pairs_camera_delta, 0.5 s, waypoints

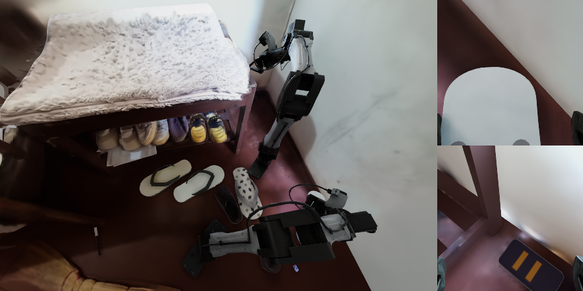R 178 -400 748, -67 -15 73, 60 -69 41, 98. L 444 251 684, 31 -10 94, 88 41 -24, 98. Camera 750, 1 -52 -86

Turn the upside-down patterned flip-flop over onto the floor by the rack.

R: position x=+0 y=+0 z=+0 | L: position x=-9 y=+8 z=+21 rotation rx=-1.1 ry=-1.8 rz=+1.1
